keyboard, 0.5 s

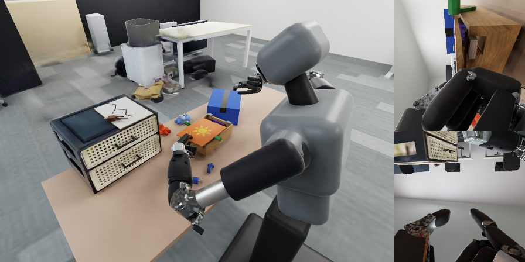R 162 367 781, -89 6 -46, 46 -3 -89, 27, tips 23 24 160, 9 60 150, -2 34 79, -16 33 80, -26 24 71. L -26 593 751, 39 12 91, -7 99 -10, 4, tips -24 36 157, -10 49 144, 2 34 81, 17 33 81, 27 23 72. Camera 679, 0 59 81, 100 0 0

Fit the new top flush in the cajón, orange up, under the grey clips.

R> z7 L> f3 i1 e1 l1 x4
